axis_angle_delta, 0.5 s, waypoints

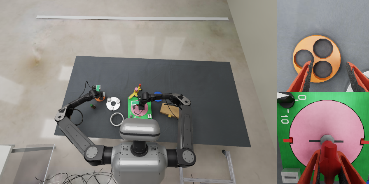R 381 2 111, 0 19 -98, 100 7 1, 22. L 498 389 59, 35 5 -94, 11 -99 -1, 50. Camera 78 5 1225, 37 1 -93, 3 -100 0

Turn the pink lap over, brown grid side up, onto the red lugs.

right position: -0.1 0.0 0.7; rotation: -0.26 0.32 -0.91 0.5; gripper: 0.1
left position: 0.1 0.0 0.0; rotation: -0.10 0.47 0.88 0.8; gripper: 5.0
